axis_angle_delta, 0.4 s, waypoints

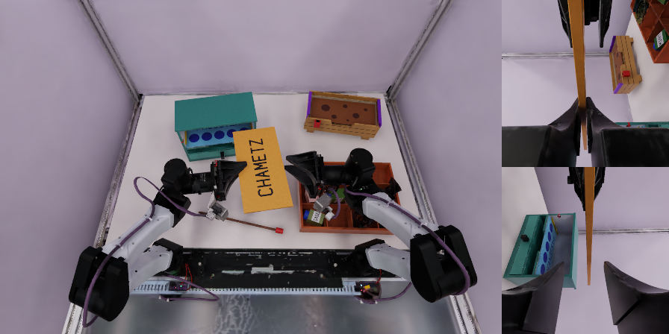R 238 -64 255, -1 100 -1, 2 1 100, 52. L 229 72 261, 12 -99 0, -1 0 -100, 6. Camera -159 29 954, 49 3 -87, 1 -100 -2

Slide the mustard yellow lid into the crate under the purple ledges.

right position: 0.9 1.9 1.0; rotation: 0.03 -0.66 -0.75 2.6; gripper: 5.2
left position: 0.0 0.1 -0.1; rotation: 0.72 0.12 0.68 0.6; gripper: 0.0
